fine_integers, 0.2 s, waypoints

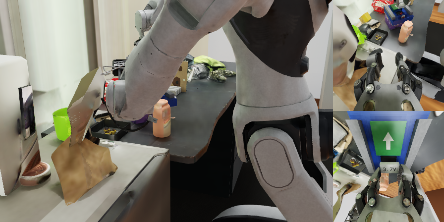R 416 -105 138, 1 1 -100, -65 -76 -1, 48. L 309 258 180, 43 -80 -42, -88 -47 -1, 34. Camera -169 1136 543, 36 -86 -35, -92 -39 -1
41567,-10470,13750,-29403,10822,-82,4810,30933,25817,18041,19440,-11688,12419,3364

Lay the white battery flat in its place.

41732,-10508,13124,-29417,10846,-121,4117,30941,25810,18057,19432,-11686,12423,3334
